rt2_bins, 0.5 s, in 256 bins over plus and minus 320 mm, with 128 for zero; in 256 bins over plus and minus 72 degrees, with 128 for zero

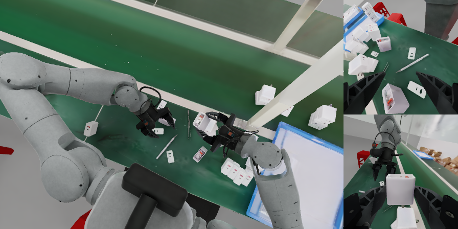R 330 -29 199, 16 90 -41, 98 -9 18, 56. L 258 97 85, -12 -63 -76, -74 57 -35, 71. Camera 79 -28 1014, 26 14 -95, 46 -89 0

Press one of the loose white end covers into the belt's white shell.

0 128 128 128 128 128 128 206 127 140 115 180 114 102 20
